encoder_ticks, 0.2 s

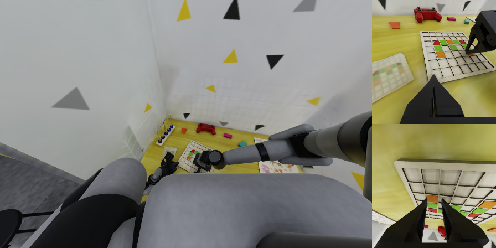R joints -42 31 -97 -105 -62 28 -73, 326 -52 25, 15 -22 -96, 49 87 -12, 32. L joints 33 63 -18 -123 24 -2 -12, 339 115 21, 59 -64 -49, -67 -73 14, 0. Torso joints 678. Base. Camera 63 61 664, 69 0 -72, 0 -100 0
1572,2404,943,850,1342,2372,1218,32,2428,2766,1846,647,2325,2021,1913,0,678,0,0,2048

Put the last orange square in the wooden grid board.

1572,2405,943,848,1342,2373,1216,32,2428,2766,1846,647,2325,2021,1913,0,678,0,0,2048
